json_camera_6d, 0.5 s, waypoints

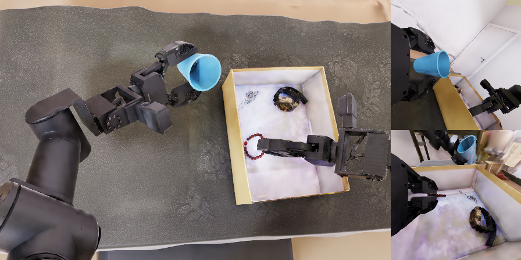R 170 41 868, -79 -5 60, 57 26 78, 7. L 9 -148 800, 78 -48 41, 19 80 57, 63. Camera 856, 18 -25 -95
{"right": {"position": [0.170, 0.041, 0.868], "rotation": [0.198, -0.964, 0.179, 0.574, 0.262, 0.776], "gripper": 0.007}, "left": {"position": [0.009, -0.148, 0.800], "rotation": [0.597, 0.366, -0.714, 0.190, 0.800, 0.569], "gripper": 0.063}}

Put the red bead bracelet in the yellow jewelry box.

{"right": {"position": [0.171, 0.042, 0.870], "rotation": [0.197, -0.964, 0.181, 0.573, 0.263, 0.776], "gripper": 0.031}, "left": {"position": [0.009, -0.148, 0.800], "rotation": [0.597, 0.365, -0.714, 0.190, 0.800, 0.569], "gripper": 0.051}}
